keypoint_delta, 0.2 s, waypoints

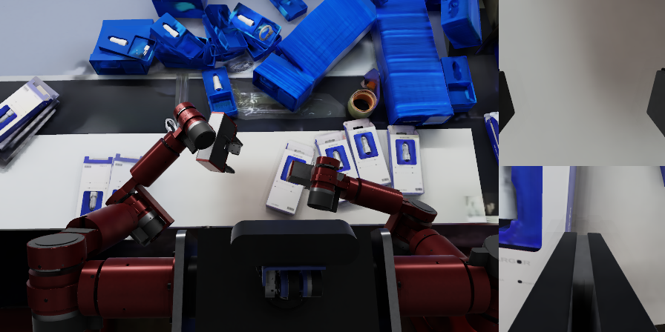R 164 1230 320, -4 100 8, 97 6 -25, 0. L -64 1205 401, 39 92 -11, -27 0 -96, 78. Camera 1285, -1 96 29, 100 1 0

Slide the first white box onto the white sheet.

R500504499502499501502499499 L499499500501501500500501500
